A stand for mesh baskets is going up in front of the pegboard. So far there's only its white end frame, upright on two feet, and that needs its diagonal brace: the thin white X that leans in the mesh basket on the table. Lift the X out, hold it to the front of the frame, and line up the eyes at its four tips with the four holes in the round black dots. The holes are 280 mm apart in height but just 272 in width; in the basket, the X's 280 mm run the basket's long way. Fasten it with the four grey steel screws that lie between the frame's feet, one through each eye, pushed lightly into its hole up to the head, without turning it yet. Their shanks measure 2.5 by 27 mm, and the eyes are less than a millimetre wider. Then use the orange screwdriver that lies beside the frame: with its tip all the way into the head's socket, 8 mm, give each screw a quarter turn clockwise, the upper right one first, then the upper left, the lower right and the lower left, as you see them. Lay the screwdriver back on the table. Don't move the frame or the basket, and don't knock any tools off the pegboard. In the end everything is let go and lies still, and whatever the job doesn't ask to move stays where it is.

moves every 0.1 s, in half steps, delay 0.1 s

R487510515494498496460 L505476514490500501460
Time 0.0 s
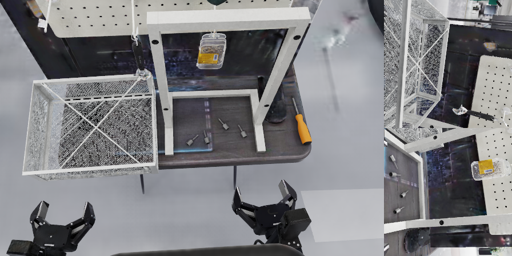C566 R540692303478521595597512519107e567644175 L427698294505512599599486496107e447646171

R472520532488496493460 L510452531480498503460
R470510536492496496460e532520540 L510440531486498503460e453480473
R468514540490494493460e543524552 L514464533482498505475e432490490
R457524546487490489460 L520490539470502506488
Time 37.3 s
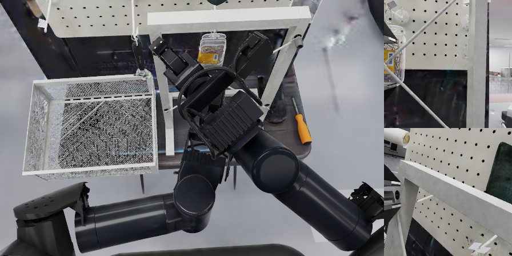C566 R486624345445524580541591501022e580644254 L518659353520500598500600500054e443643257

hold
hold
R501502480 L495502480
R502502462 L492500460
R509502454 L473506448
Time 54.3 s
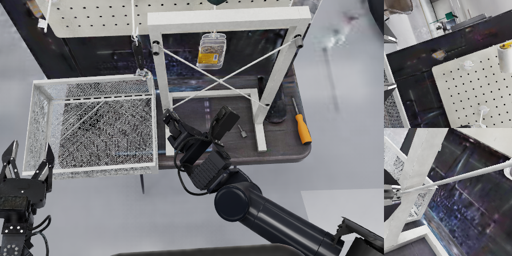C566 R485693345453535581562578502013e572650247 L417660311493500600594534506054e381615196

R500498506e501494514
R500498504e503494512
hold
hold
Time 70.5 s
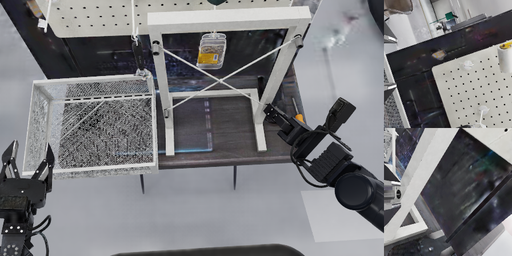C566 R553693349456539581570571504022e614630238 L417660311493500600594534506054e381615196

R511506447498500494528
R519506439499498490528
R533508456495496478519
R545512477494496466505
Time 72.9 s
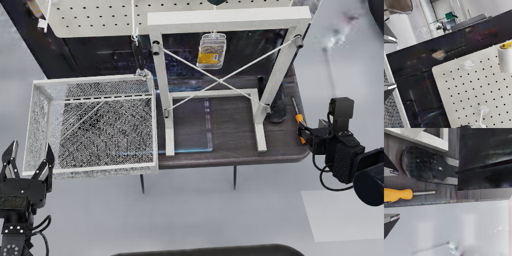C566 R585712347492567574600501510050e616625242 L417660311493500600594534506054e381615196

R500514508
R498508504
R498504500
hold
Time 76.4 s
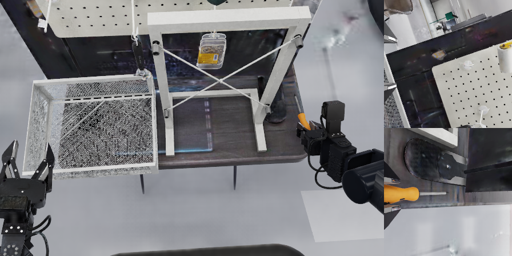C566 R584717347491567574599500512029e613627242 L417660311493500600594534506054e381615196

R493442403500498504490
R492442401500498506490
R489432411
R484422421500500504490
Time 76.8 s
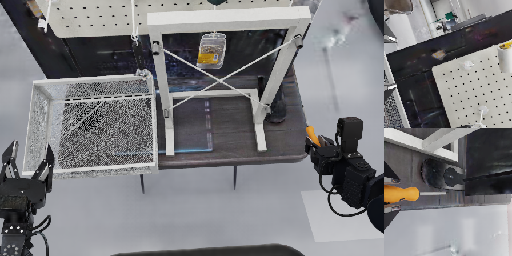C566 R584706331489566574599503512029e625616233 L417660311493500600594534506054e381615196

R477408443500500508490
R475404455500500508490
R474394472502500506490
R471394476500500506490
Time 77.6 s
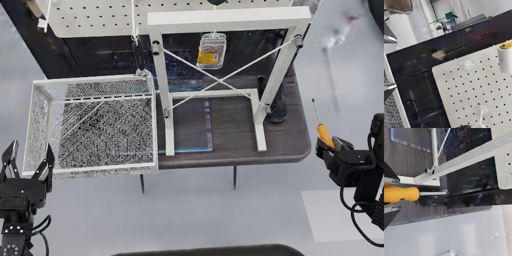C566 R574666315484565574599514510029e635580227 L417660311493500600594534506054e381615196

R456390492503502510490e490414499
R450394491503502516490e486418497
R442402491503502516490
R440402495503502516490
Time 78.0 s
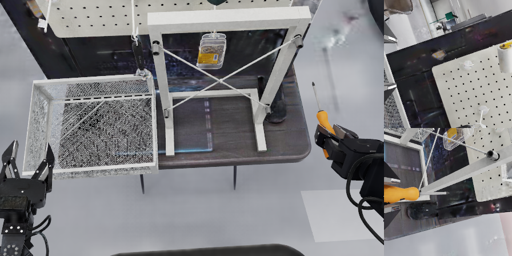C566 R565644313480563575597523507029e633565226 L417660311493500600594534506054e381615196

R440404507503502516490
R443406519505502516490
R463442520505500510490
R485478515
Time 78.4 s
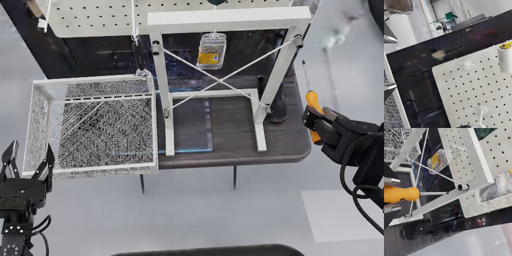C566 R555627314475560576594534505029e633563225 L417660311493500600594534506054e381615196

R498498508
hold
hold
hold
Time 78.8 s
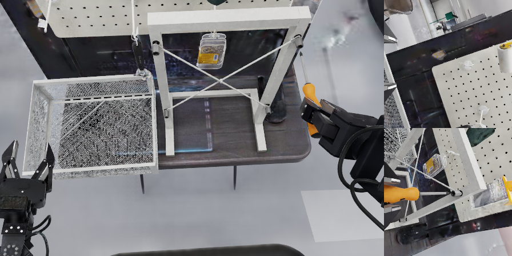C566 R553626316474559577594534505029e633565226 L417660311493500600594534506054e381615196

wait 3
R502500506
R501500510
R501500512
R499500510
R500500508
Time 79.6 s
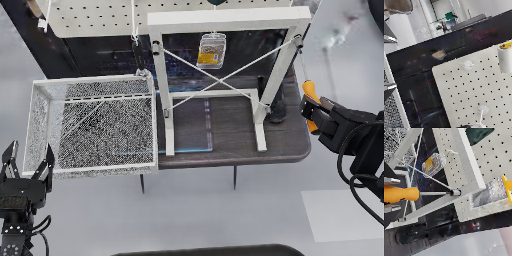C566 R554626318474559577594534505029e634567227 L417660311493500600594534506054e381615196

R500500506
R500500506
R500498508
R500498504
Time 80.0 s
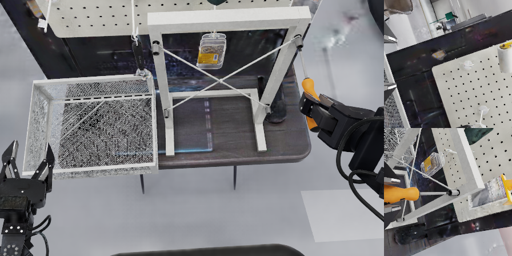C566 R554626319474559577594534505029e634569227 L417660311493500600594534506054e381615196

hold
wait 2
R500500504
R500500506
R500500508
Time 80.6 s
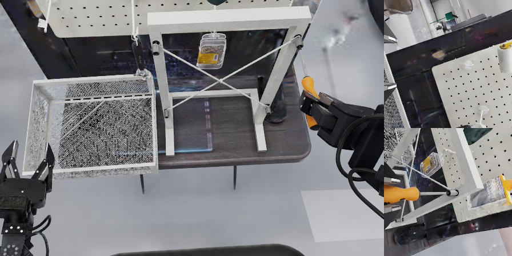C566 R554626320474559577594534505029e634570228 L417660311493500600594534506054e381615196

R500500508
R500500508
R500500508
R500500506
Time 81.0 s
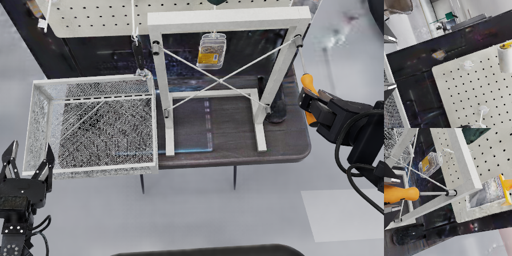C566 R553626321474559577594534505029e634573228 L417660311493500600594534506054e381615196

hold
hold
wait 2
R500498500499500516490
R500498500498500532490
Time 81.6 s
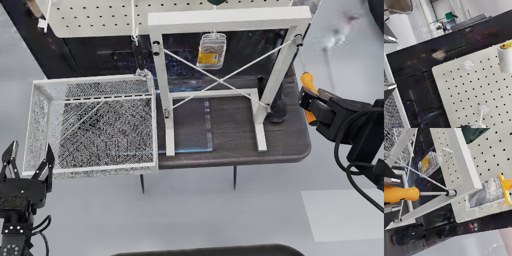C566 R553626322472558576593537505029e634573228 L417660311493500600594534506054e381615196

R504502498498500534490
R502502500498500536490
R502500500498500536490
R502500500498500536490
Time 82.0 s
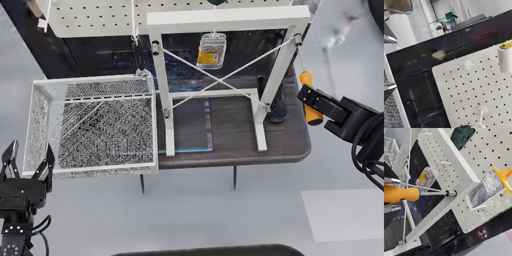C566 R553625322457550575579561505029e634566225 L417660311493500600594534506054e381615196

R502500500496502536490
R502500500496502536490
R504498500498500536490
R504498500498500536490
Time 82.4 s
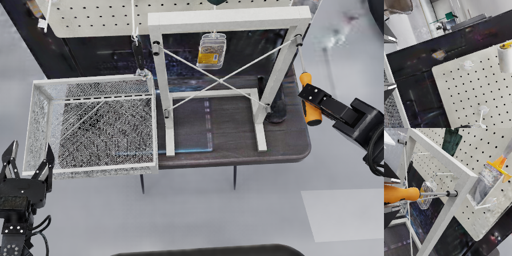C566 R552625322443536574557582503029e634566224 L417660311493500600594534506054e381615196

R502500502498502536490
R502500502498502538490
R502500502498500538490
R502500502498500536490
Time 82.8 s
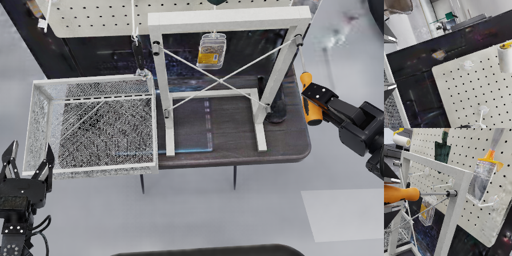C566 R552625322436520574532595502029e634569224 L417660311493500600594534506054e381615196

R502498502498500536490
R502500500498500538490
R502500500498502538490
R502500502496502536490
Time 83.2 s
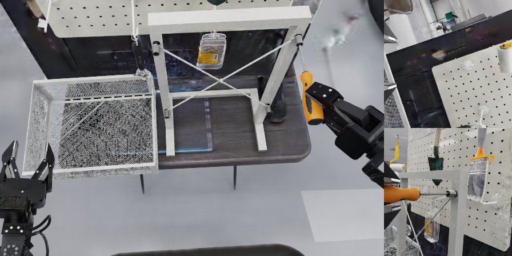C566 R553624322433503574504600500029e635576225 L417660311493500600594534506054e381615196

R502502502496500536490
R502502500498500538490
R502502500498500538490
R500502500498500538490
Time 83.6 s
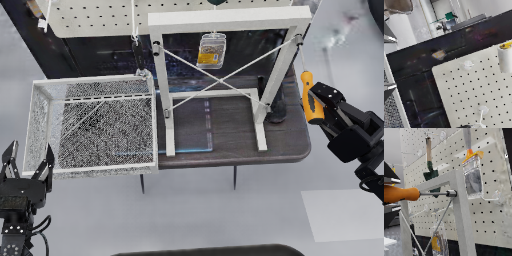C566 R553624322434488574480598498029e635582227 L417660311493500600594534506054e381615196

R500502500496500538490
R500500500496500538490
R502502500498500536490
R502502502498500536490
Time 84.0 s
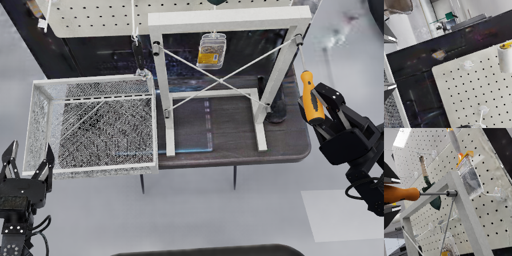C566 R553624322439471574453588497029e634591229 L417660311493500600594534506054e381615196

R500502502497500522490
R500502500498502506490
hold
hold
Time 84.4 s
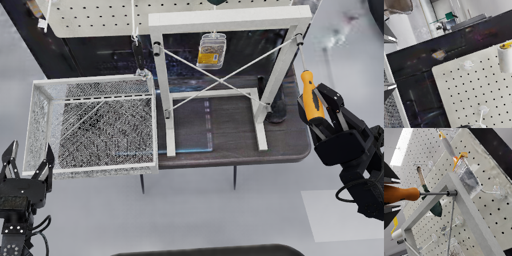C566 R553624322444464575443582496029e633597230 L417660311493500600594534506054e381615196

hold
hold
R500502492
R501502486
R501502476
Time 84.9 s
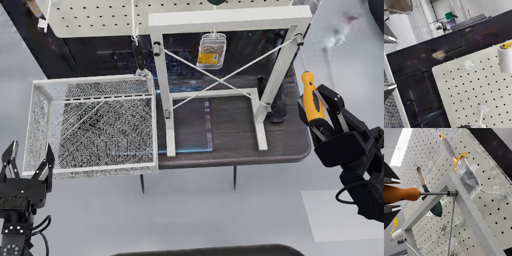C566 R553624321444464575442582496029e633596230 L417660311493500600594534506054e381615196

R502500468
R474500466500498492490
R444502469501498486490
R451498477500498492490
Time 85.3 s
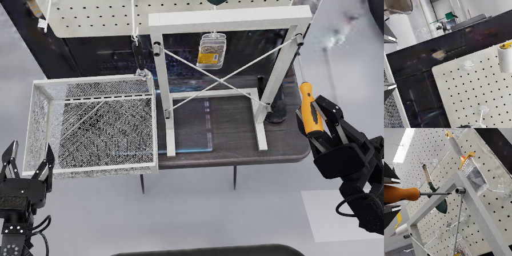C566 R548624315442467575448585496029e634593229 L417660311493500600594534506054e381615196

R455498485501498484490
R448502493502500468490
R440494493504498466490
R440490493504498466490
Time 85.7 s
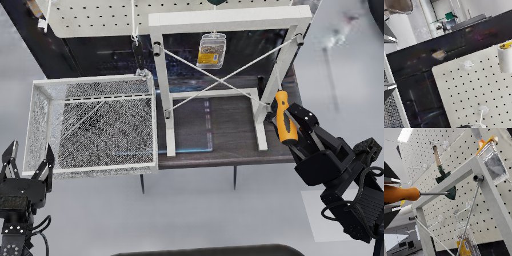C566 R539626313437477574462592496029e634594229 L417660311493500600594534506054e381615196

R440490495504498466490
R438488493506498466490
R440490495506498466490
R438492493504498468490
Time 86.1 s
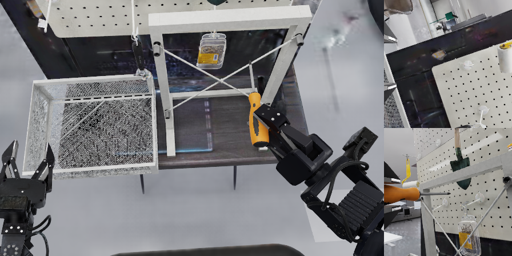C566 R526626311432496573493600499029e632599231 L417660311493500600594534506054e381615196

R440492493504498468490
R440492493504498468490
R440492495504500468490e465572524
R440492495504498468490e456574530
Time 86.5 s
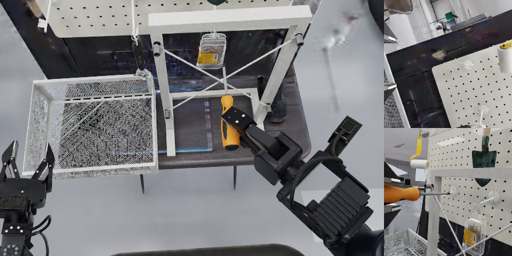C566 R514626310432513573520598501029e626611236 L417660311493500600594534506054e381615196

R440494495502498468490
R442492497504500466490
R438492495504498468490
R438492497504496468490
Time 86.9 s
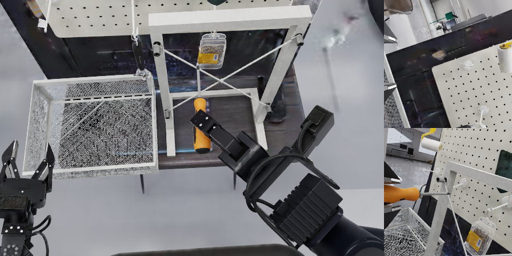C566 R502626309438530572545590502029e615624245 L417660311493500600594534506054e381615196

R444492497506498468490
R454490497505498474490
R460494498503498480490
R480494503503500490490
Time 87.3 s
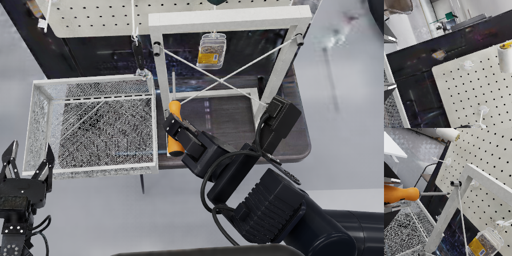C566 R493626308443540572560580504029e605629254 L417660311493500600594534506054e381615196

R482494505502498492490
R483498509503500488490
R481496509503500490490
R484496507502500492490
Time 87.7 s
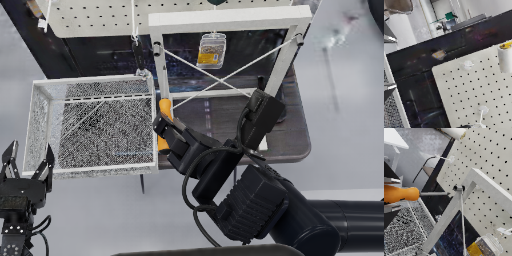C566 R489626309447544573567574505029e598630260 L417660311493500600594534506054e381615196

R486496507502500492490
R488496505500498492490
R491496510
R497496514e494502502
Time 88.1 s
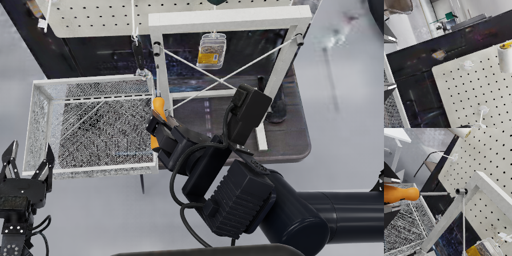C566 R487626309448546572570571505029e595630263 L417660311493500600594534506054e381615196

R499496510e496504498
R500498504
hold
hold
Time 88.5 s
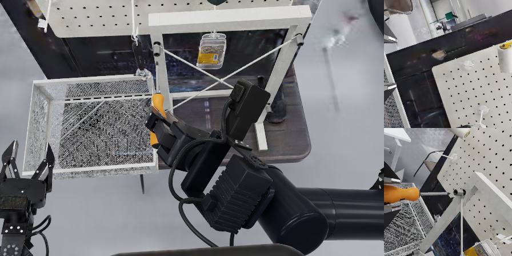C566 R487626311448546572571571505029e595630263 L417660311493500600594534506054e381615196

R500496506
R499494512
R499494512
R499494512
R499496510
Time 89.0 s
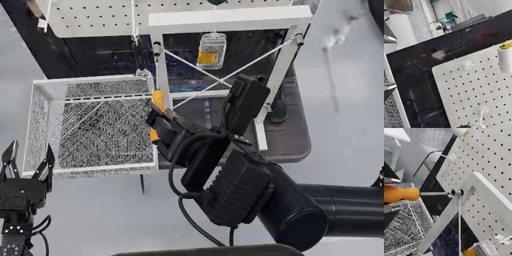C566 R487625312448546572571571505029e595629264 L417660311493500600594534506054e381615196

R499496510
R500498508
R500498508
R500496506
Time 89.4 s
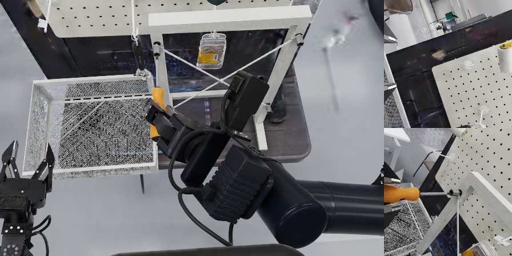C566 R486626314448546572571571505029e595629264 L417660311493500600594534506054e381615196

R500496504
R500496504
R502496504
R502496504
R502496502
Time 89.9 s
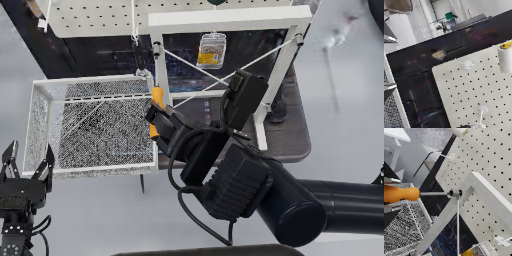C566 R486625314448546572571571505029e595629264 L417660311493500600594534506054e381615196

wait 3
R500500504
R500500508
R500500508
R500500508
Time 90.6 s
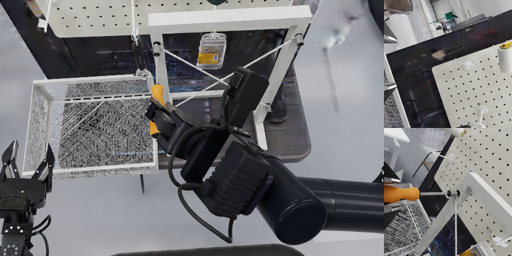C566 R486625315448546572570571505029e595628265 L417660311493500600594534506054e381615196

R500500506
R500500506
R498500504
hold
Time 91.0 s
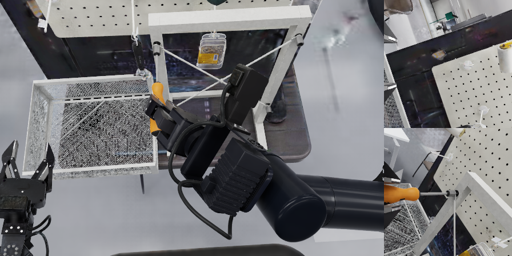C566 R486625316448546572571571506029e595628265 L417660311493500600594534506054e381615196

hold
hold
R500500502499502516490
R500498502498502532490
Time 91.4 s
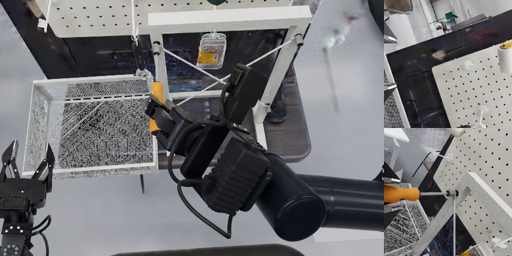C566 R486625316447545572569572506029e595629264 L417660311493500600594534506054e381615196

R502502500496500536490
R502502498496500536490
R502502498496500536490
R502502498496500536490
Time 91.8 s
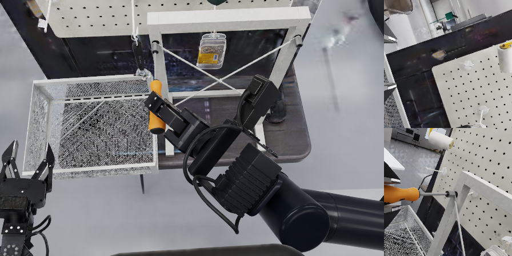C566 R486624317436529571545589504029e598634255 L417660311493500600594534506054e381615196

R502502498496502536490
R502504498496502536490
R502504498496500536490
R502502498496500536490
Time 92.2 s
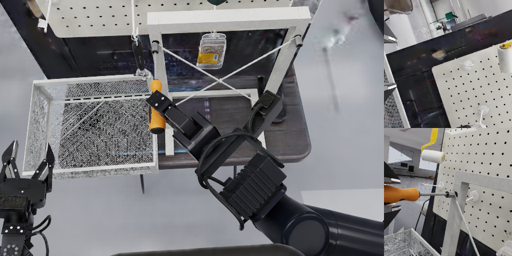C566 R486624317431512571519598502029e599638247 L417660311493500600594534506054e381615196

R502502498496500536490e492526456
R500502498496500536490e488528455
R502502498496500536490
R502502498496500536490
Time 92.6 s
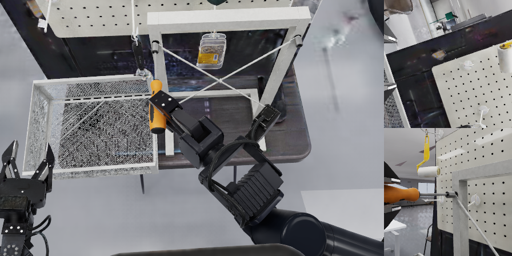C566 R486624317430497571495600500029e598642240 L417660311493500600594534506054e381615196

R500502498496500536490
R500502500496500534490
R500500500496500534490
R500500498496500536490
